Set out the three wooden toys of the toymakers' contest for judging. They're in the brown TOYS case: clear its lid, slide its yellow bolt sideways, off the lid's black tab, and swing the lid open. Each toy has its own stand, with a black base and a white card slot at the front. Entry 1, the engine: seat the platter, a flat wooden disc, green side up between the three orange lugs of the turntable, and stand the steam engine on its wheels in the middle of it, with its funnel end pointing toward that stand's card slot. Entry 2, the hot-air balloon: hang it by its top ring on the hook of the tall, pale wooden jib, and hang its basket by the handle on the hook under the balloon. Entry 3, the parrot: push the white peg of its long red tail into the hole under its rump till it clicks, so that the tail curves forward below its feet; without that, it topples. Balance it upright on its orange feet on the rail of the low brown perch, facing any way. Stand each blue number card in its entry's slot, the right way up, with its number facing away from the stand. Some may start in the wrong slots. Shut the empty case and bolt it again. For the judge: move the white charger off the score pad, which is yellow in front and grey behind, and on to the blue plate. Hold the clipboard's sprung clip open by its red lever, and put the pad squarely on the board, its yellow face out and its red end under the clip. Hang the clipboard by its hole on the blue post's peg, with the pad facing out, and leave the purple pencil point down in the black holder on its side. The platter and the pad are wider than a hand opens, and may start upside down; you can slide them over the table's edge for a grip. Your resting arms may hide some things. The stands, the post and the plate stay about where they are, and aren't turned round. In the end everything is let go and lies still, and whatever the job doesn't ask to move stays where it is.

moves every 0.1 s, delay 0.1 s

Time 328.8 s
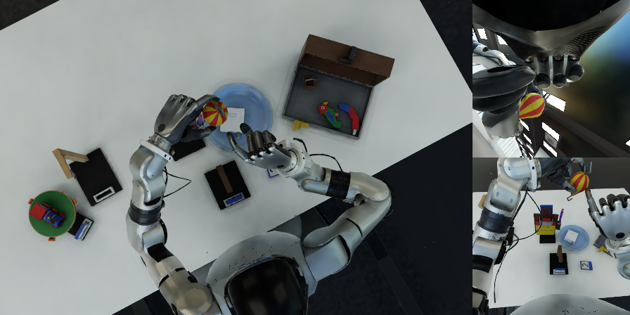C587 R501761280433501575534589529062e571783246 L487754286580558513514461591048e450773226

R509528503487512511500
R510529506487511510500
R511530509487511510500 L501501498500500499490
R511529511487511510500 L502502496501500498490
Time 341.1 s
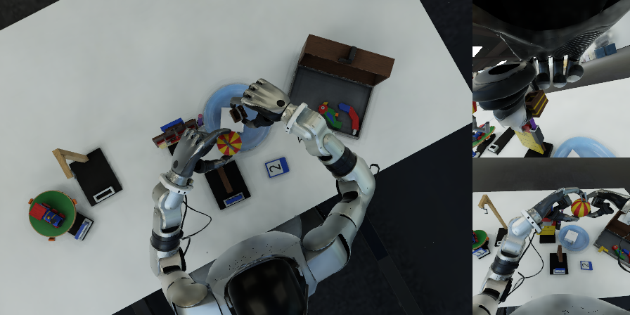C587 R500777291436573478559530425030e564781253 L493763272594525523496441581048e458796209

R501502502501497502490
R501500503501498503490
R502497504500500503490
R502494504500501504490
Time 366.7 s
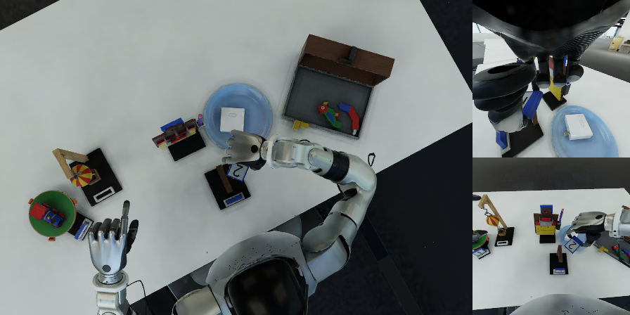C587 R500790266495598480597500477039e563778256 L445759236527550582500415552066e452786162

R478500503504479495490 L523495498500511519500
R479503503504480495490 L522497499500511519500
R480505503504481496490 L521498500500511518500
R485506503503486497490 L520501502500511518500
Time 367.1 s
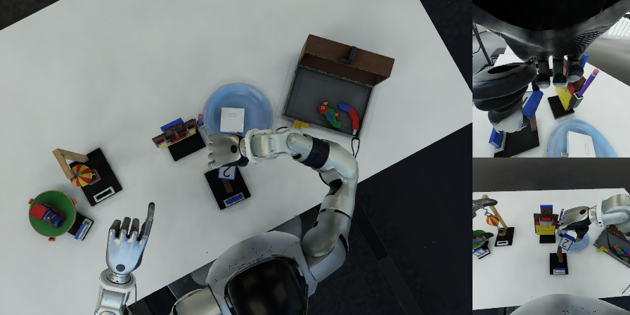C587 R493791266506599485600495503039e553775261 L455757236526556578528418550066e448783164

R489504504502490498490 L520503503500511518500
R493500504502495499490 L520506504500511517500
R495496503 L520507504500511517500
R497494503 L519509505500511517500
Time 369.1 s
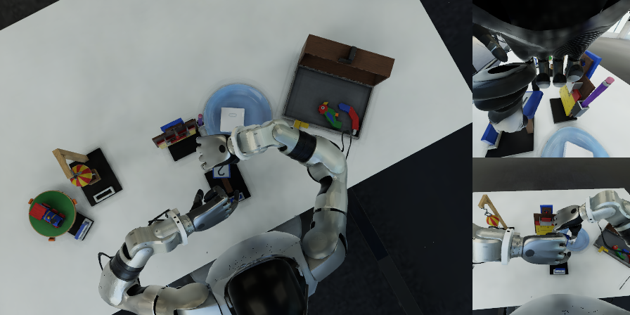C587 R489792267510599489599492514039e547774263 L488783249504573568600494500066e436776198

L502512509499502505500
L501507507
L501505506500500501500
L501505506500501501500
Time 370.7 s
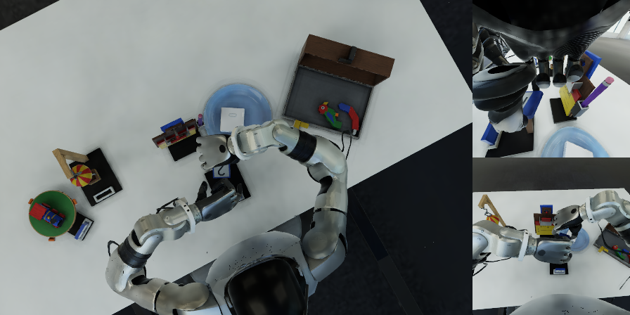C587 R489792267510599489599492514039e547774263 L489791252500574567600504495066e439778204

hold
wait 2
L500502502
L500505504501500500500
L500509507502501500500
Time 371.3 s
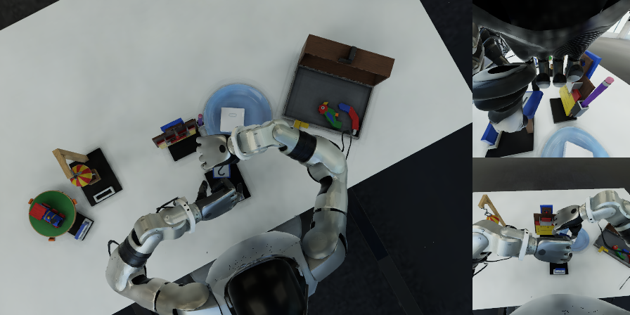C587 R489792267510599489599492514039e547774263 L490791253501573568600504495066e439779204

L500511508
L499510508
L499507505
L499507504500500500494
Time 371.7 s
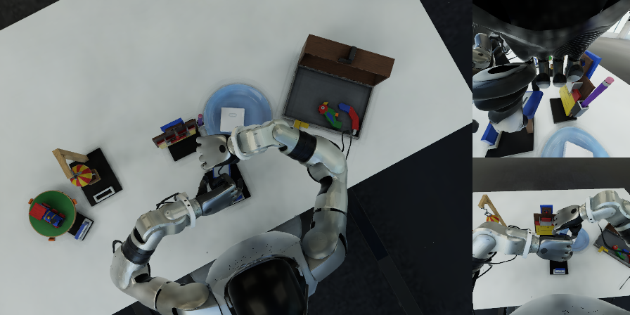C587 R489792267510599489599492514039e547774263 L490794256501572569600504494066e440781205

L500507504500500500494
L500507505
L501505503
L501504503
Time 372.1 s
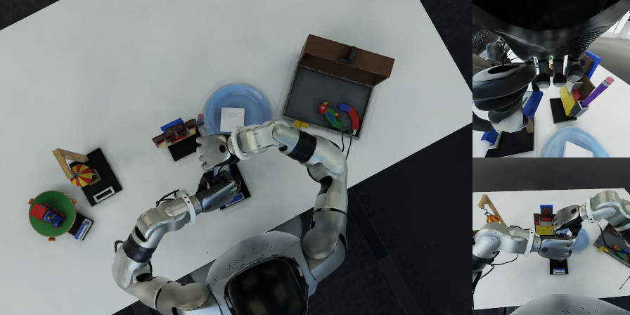C587 R489792267510599489599492514039e547774263 L489795257501572569600504494060e441782205

L501504502
L501503502500500500495
L500502501500500500495
L501501500
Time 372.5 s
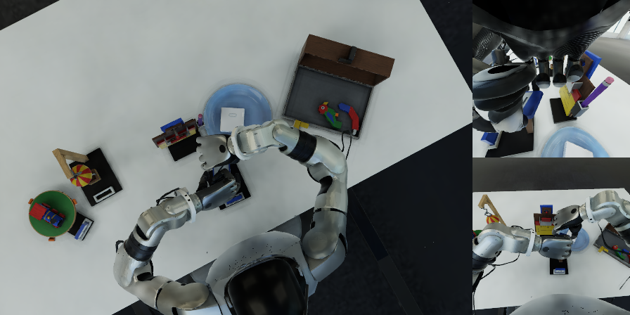C587 R489792267510599489599492514039e547774263 L489797258501572569600504494057e442782206

hold
hold
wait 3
L500500500500500500460
L500500500500500500460
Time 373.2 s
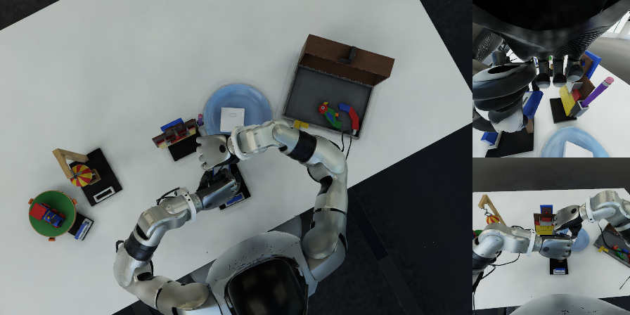C587 R489792267510599489599492514039e547774263 L490797258501572569600504494047e442782206

L500500499500500500465
L500500499500500500465
L500500499500500500465
hold
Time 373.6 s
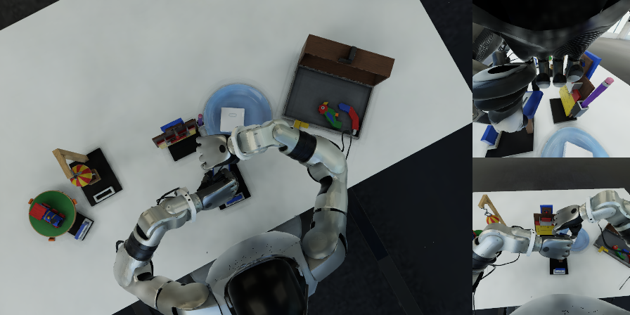C587 R489792267510599489599492514039e547774263 L490797258501572569600504494039e442782206

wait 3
R500501500499500500514
R500501501500500500511
R500501501500500500509
hold
hold
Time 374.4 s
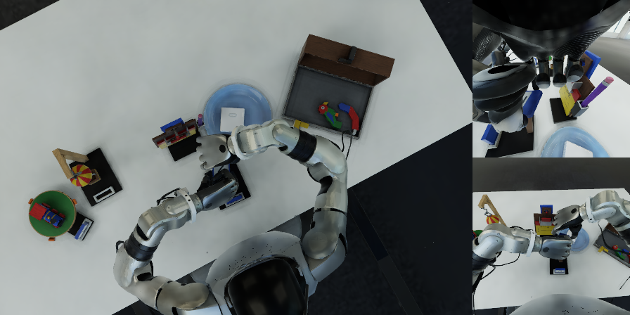C587 R489792267510599489599492514043e547774263 L490797258501572569600504494039e442783206

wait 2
R500500500500500500511
R500500500500500500511
R500500500500500500507
hold
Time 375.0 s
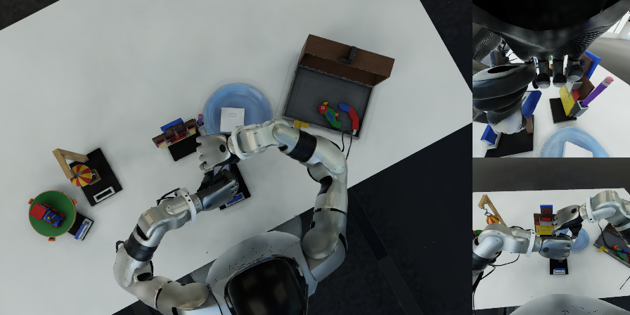C587 R489792267510599489599492514051e547773263 L490797258501572569600504494039e441782205

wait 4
R499496499
R499492499
R498482499 L496496494500500499490
R498475499499501501500 L492493488500500497490
R500479500498504501500 L487488477501500493490
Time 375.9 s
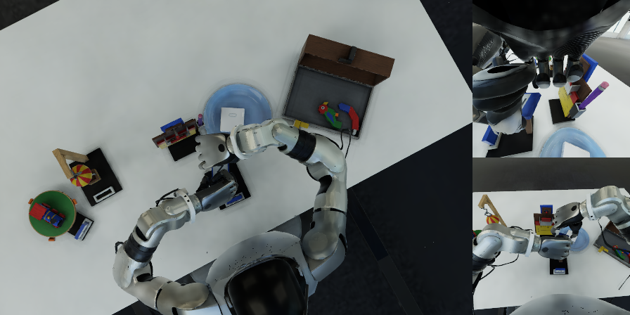C587 R489789267510599490599491514052e546772264 L488796257501572569600504495039e441782203

R504488501498508501500 L484485471502501489490
R504494501499507500500 L486484475503501490490
R508503502499511500496 L485482477504500486490
R511511504498515500500 L482482476504499481490
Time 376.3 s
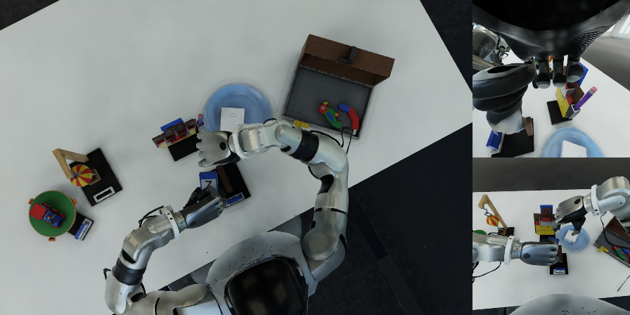C587 R490785267509599486599491505052e549771264 L482793247510572569599491495039e439781188

R514516506499519500500 L477485476505497478490
R512516506500519501500 L476484481507496478490
R512516506500519501495 L476487486506495479490
R513516507500519500495 L477490488505494479490
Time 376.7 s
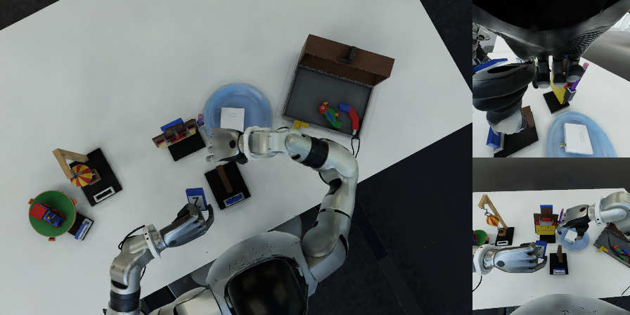C587 R494791268507598482599490486051e554775261 L476790239524566571594467499039e441781175

R513515508501519500495 L478493489504494478490
R513516508501519500500 L479495489503494477490
R513516507501519500500 L479496490502494477490
R514516507500519500500 L480498490501494477490
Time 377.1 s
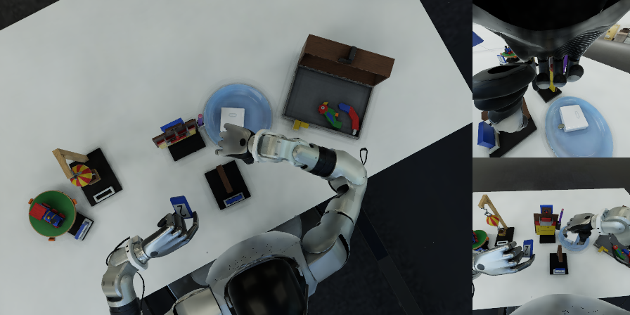C587 R499798270504598479593489465045e560780257 L469787235535555576582443504039e446783168

R514516507501520500500 L481499491500493477490
R514517508501520500500 L481499492499493476490
R513516508501519500500 L481500493499493476490
R513515508501518500500 L482501493499493476490
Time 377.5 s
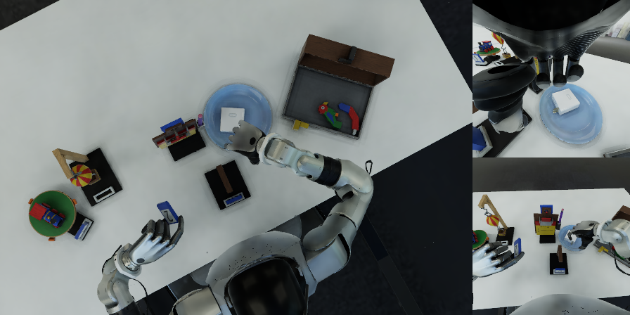C587 R504805272499597476581487442045e564784252 L461787232542543580561422510039e449785165

R510511506501513500500 L483502493498494475490
R507508504501510500500 L483503494497494475490
R503504502501505500500 L483504495497494475490
R502502500 L484504496497493475490
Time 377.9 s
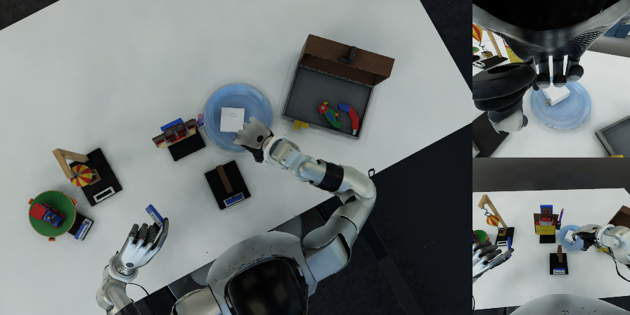C587 R507809274496597477573487432045e565786249 L456788231545534583540410515039e451786165

L484504497497493476490
R501501498 L484504497497493476490
L483506498496493476490
L484506499497494475490
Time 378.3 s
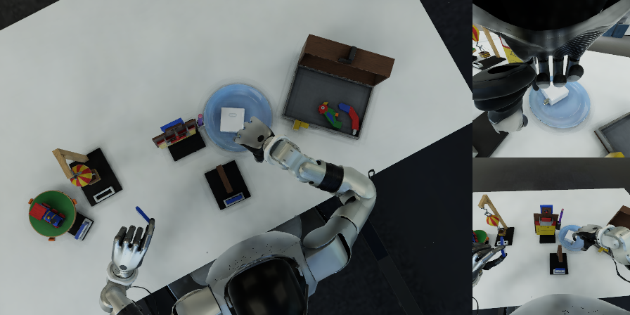C587 R507809274496597477572487432045e565786249 L449789230545523586510403521039e453788165

L484507500497494475490e507510504
L484507501497493476490e508510504
L484507501497493476490
L484506501498492477490
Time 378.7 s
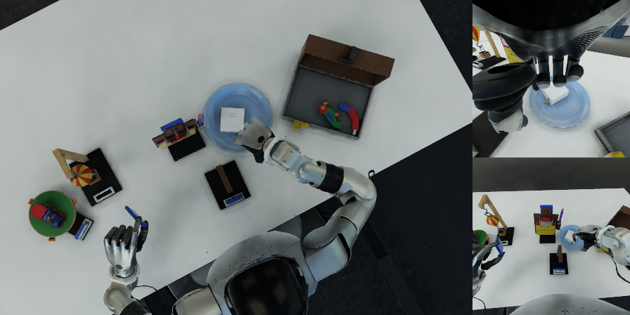C587 R507809274496597477572487432045e566786248 L444791231543515589484404523039e455791167

L485507502498492476490
L486508503498492477490
L486509503498490477490
L486510503498490477490
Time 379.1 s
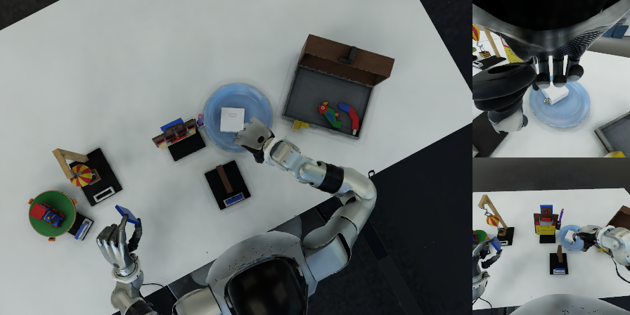C587 R507809274496597477572487432045e566786248 L439793232536506593458412522039e457793167

L487509504499489478490
L488508505499489478490
L489509505498488479490
L489508506498488479490
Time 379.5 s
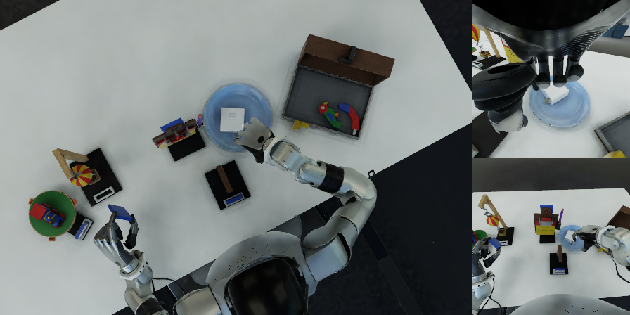C587 R507809274496597477572487432045e566786248 L434796234523499597434426515039e461795167

L490508506498487480490
L491508507498487480490
L492509507497486481490
L493509507496486482490
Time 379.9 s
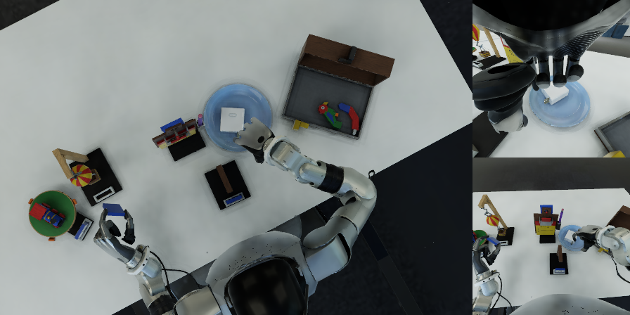C587 R507809274496597477572487432045e566786248 L429798236506497600417444503039e467797167

L494510507495486483490
L494509508494486483490
L494509509494485484490
L495508510493485485490
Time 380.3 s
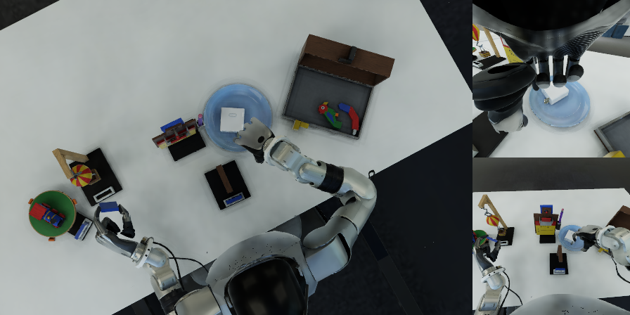C587 R507809274496597477572487432045e566786248 L425801238486503599408462488039e472800169

L496509509492485485490
L496509509491484486490
L497509510491484486490
L497510511489485487490
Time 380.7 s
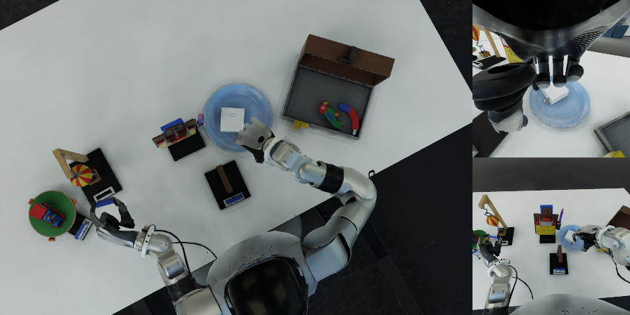C587 R507809274496597477572487432045e566786248 L422804242468515594407478472039e475803177

L496512510489487489490
L494515509489488491490
L497511505492492495490
L497512502495496497490
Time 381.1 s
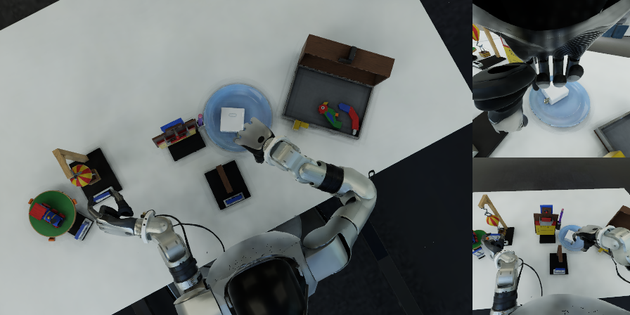C587 R507809274496597477572487432045e566786248 L419807246457529585410487459039e476805188

L497510502
L496509504499500500490
L497506505
L498504505
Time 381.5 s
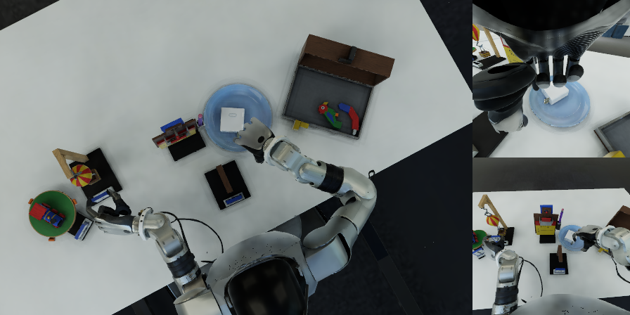C587 R507809274496597477572487432045e566786248 L417812245454534582411489456039e475805190

L498503505
L498503505
L498503505
L500501505
